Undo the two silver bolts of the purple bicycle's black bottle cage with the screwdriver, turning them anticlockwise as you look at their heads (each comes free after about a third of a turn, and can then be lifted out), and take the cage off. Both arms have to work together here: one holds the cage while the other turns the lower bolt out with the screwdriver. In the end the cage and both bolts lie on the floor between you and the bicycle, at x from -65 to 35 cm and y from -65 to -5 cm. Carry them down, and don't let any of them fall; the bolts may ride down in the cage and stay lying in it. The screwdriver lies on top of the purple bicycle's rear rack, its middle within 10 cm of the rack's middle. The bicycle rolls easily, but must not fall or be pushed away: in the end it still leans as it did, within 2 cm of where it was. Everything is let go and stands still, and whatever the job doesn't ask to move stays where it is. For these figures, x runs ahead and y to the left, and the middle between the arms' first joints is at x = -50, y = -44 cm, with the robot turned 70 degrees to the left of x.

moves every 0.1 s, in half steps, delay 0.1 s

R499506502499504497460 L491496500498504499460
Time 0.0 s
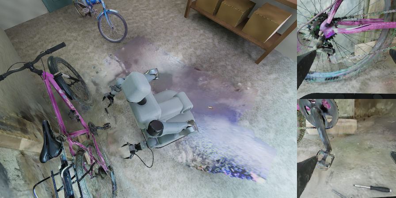C562 R383830405438556445435503576102e518784470 L439829284407526474473500596101e590777330

R496512503500508496460 L485492499497508496460
R493522505498516492469 L465476497495516493460e500516420
R490530506497520489488e492506502 L452468497491522491470e494528399
R487538507493524487500e487506507 L438456496489528492482
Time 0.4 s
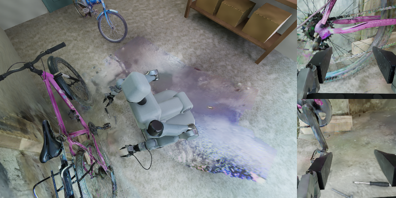C562 R382834406436559450443506582062e518786468 L435828284407531482482503598055e590780320

R489548508495526484500 L434456496490528490492
R493534505498520487500 L451460494491520495500
R488528501496520491500e485516499 L451460498490520497500
R485538508496526486500e480522498 L442468503489526492500
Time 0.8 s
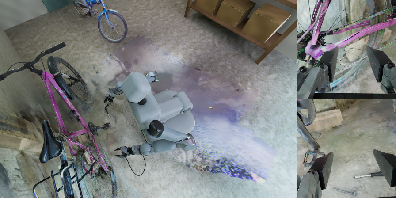C562 R379842409434564460459513590061e516790466 L424822284407537496500509600042e584788302

R494534503497518489500 L451466498490518497500
R490528501496518491500 L455474512489512503500
R489540508496524486500e466512516 L450484534490514506500
R491532504497518489500e466508520 L456486531493512505500
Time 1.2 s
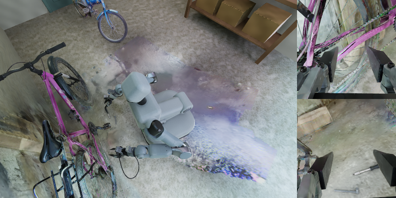C562 R377849411434569470476519595061e513795465 L414817287408538506513517598042e575794287

R492530502499516490500 L461492538493506510500e467516468
R490532506497520489500 L458494552490504515500e470522484
R489532503495520488500e471526495 L458500568491506516500
R492520502498512492500e471504516 L474500543497504510500
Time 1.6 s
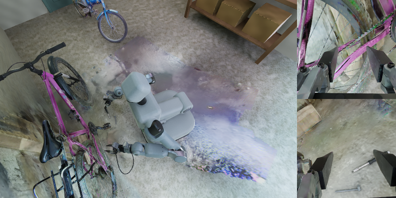C562 R375856413436574478492522597061e508799465 L405814295405531507515526595042e568799282

R490520501498512495500 L474504543497504510500
R490528506498518492500 L463498551491502516500
R491534504497520489500e470524493 L459502567493504517500
R492520502498512492500e463502521 L474502547496504512500
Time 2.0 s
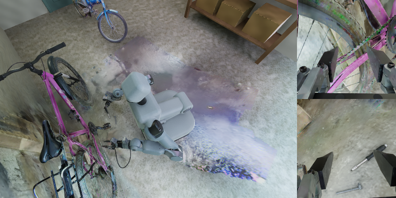C562 R373861415438577485506524597061e503803463 L399814305403521507514532594042e562806284

R491522504499512493500 L473504545496502512500
R489530508499518490500 L464500553492502519500
R489534503497520489500e462520498 L459504567492504519500
R490520501497514494500e461498526 L472508544495502509500
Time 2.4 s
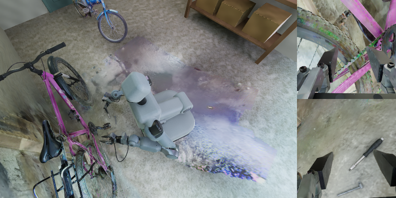C562 R372867416442581491519524595061e498807463 L392813315401510508511539591042e556812289

R493522505499512493500 L472504544494502511500
R492530507499518490500 L465498552490502518500
R488532505497520489500e459516500 L460504565493504517500
R490520501497514494500e456494526 L472506544494504511500
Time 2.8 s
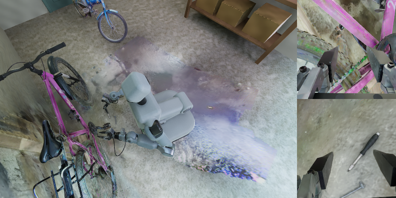C562 R370872418447585496532524591061e491809463 L385813325400500509508545589042e548818293

R490522506499512493500 L472504544494502511500
R494532506497516489500 L465500552491502516500
R489532508497520489500e463518489 L460504565492504519500
R491522504499514493500e466506504 L471508541494502511500
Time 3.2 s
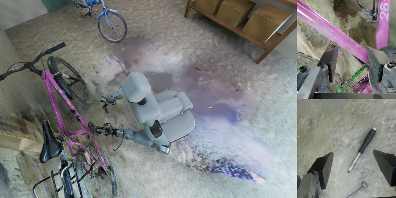C562 R369878419453588500544524586061e484811463 L379812335401489511504551586042e540823298

R488522505499512493500 L472508544494502511500
R492530507497518489500 L465500552490502518500
R489532508497522489500 L458506564490504518500
R491522504498514495500 L470508543493502510500e447510492
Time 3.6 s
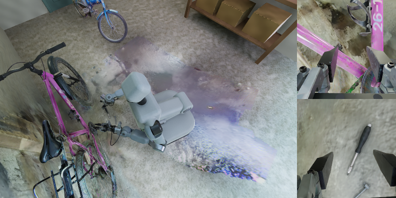C562 R367883421459591505556521580061e478815460 L372812345403478513499556583042e530826303

R489528503498518492500 L470506543493502510500e441508486
R489538508496524486500e463522471 L467500553491504516500
R488532505495520488500e464516478 L472504548493504512500
R488532509499520488500 L479508530494502506500
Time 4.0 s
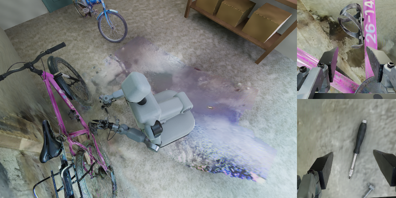C562 R365889423467594508568518571061e473819454 L366811354406470516495559580042e519828303

R488534509498522487500 L485504519495500504500e460498481
R489532503497520489500 L489500517497500505500e461498475
R493518505498512495500 L494500515
R494514503498510495500 L498504508
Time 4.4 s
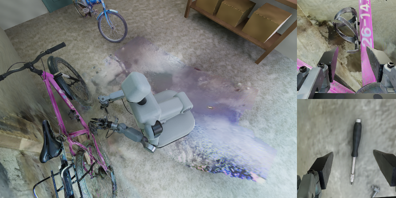C562 R364896424475596511579513560061e467822449 L363812358407467517492561579042e512828301

R493516505498512495500e478500499
R494516503498510495500e478498504 Le482494474
R494514506500508496500 Le480494469
R495512504500508496500 L500498504
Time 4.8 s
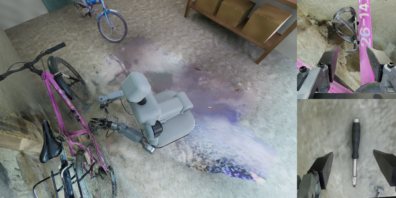C562 R363899425480597511583511554061e463822448 L363812359407467517492561579042e510828300

R497508501
R498508499497504496500
R497510501497508496500e485496508 Le483494473
R496508503499506497500e484494512 Le480492469
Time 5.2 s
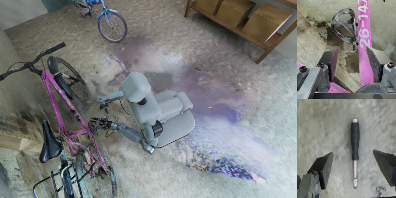C562 R362901426483598511586509550061e461822447 L363812359407467517493561579042e509828298

R498504504
hold
hold
hold
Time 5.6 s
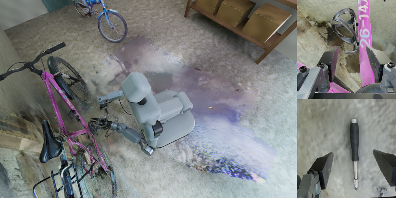C562 R362901426484598512587509549061e459822448 L363812359407467517493561579042e508827296

hold
hold
hold
hold
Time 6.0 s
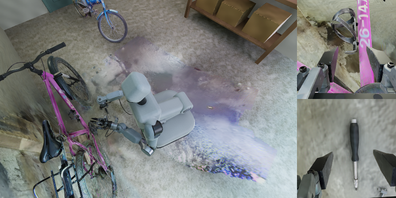C562 R362901426484598512587508549061e459822448 L363812359407467517493561579042e507827295

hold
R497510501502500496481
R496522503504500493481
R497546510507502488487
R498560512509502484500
